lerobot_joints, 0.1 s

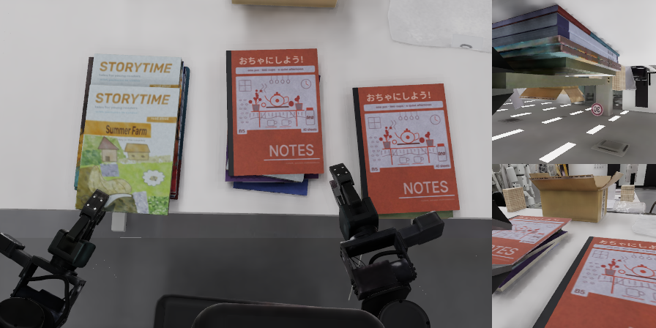R joints 19 -26 31 -106 -103 -15 -8, 365 -118 85, 84 33 -43, -40 -16 -90, 36. L joints 17 54 -46 -82 135 -8 -60, 288 312 72, 92 -38 0, 0 0 100, 12. Camera 138 31 1152, 22 2 -98, 9 -100 0
{"right_j1.pos": 19.5, "right_j2.pos": -26.0, "right_j3.pos": 31.1, "right_j4.pos": -106.3, "right_j5.pos": -103.3, "right_j6.pos": -15.2, "right_j7.pos": -8.1, "right_grip.pos": 34, "left_j1.pos": 17.0, "left_j2.pos": 54.1, "left_j3.pos": -46.1, "left_j4.pos": -81.9, "left_j5.pos": 134.9, "left_j6.pos": -7.9, "left_j7.pos": -59.6, "left_grip.pos": 11}

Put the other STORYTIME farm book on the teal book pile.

{"right_j1.pos": 18.7, "right_j2.pos": -26.0, "right_j3.pos": 30.9, "right_j4.pos": -106.8, "right_j5.pos": -103.9, "right_j6.pos": -15.0, "right_j7.pos": -10.1, "right_grip.pos": 34, "left_j1.pos": 16.9, "left_j2.pos": 53.9, "left_j3.pos": -45.9, "left_j4.pos": -80.6, "left_j5.pos": 135.0, "left_j6.pos": -7.1, "left_j7.pos": -60.0, "left_grip.pos": 0}
